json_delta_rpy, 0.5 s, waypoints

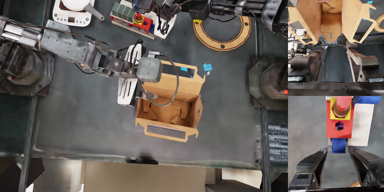R 182 -14 54, 6 27 -96, 96 -29 -2, 44. L -98 -10 279, -10 -71 -69, 99 -14 0, 49. Camera -259 20 928, 20 0 -98, 6 -100 1

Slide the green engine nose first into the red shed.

{"right": {"position": {"x": 4.0, "y": -29.6, "z": 31.3}, "rotation": {"roll": -5.9, "pitch": -1.9, "yaw": -11.5}, "grip": 0.66}, "left": {"position": {"x": 0.0, "y": 0.0, "z": -0.1}, "rotation": {"roll": 0.1, "pitch": 0.1, "yaw": 0.2}}}
